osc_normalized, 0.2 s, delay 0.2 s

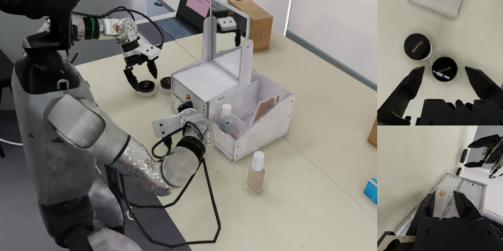R 305 42 46, 28 81 -51, 2 53 85, 36. L 290 255 38, 18 -38 -91, -90 -43 0, 79. Camera -95 -693 712, 38 67 -64, 87 -49 0

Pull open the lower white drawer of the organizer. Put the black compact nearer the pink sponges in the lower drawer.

[-0.001, 0.005, -0.005, 0.000, 0.000, 0.000, 0.18, 0.001, 0.002, -0.007, 0.000, 0.000, 0.000, -0.89]
